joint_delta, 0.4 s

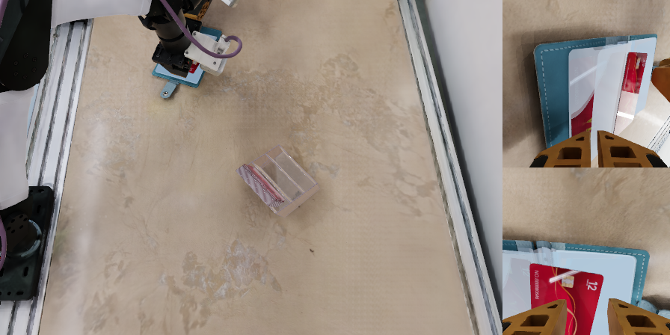R joints 52 123 91 -45 -5 73, 268 65 35, 7 23 -97, -35 -91 -24, 25. L joints -5 110 63 -53 40 14, 276 172 39, -19 -62 -76, -22 -73 65, 0. Camera 382 -537 753, 2 44 -90, 100 -3 1

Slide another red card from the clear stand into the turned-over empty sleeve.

R500500500500500500501 L499497504488513502500
